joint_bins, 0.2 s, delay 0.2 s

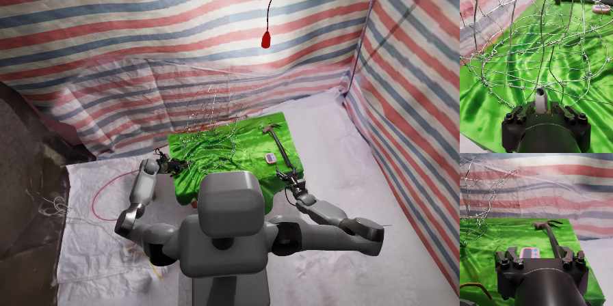R joints -78 16 -4 102 61 24 13, 466 -360 127, 91 20 -36, 22 -98 0, 77. L joints 34 -53 2 -62 -9 13 54, 571 221 11, 35 -59 -72, -86 -51 0, 30. Camera -135 -31 1480, 46 -2 -89, -8 -100 -2

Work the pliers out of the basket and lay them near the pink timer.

128 128 128 128 128 128 128 223 127 127 129 127 130 130 127 98
